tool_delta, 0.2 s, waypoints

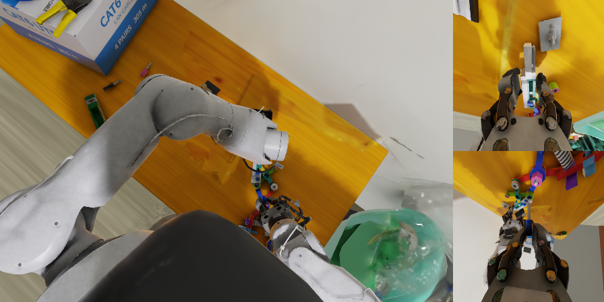R 113 880 77, -15 83 54, -82 19 -53, 12. L 108 1003 254, 2 99 17, 99 0 -14, 30. Camera 1039, 0 97 25, 100 0 0

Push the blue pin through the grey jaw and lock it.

R500500500499500500488 L487500499500498500486
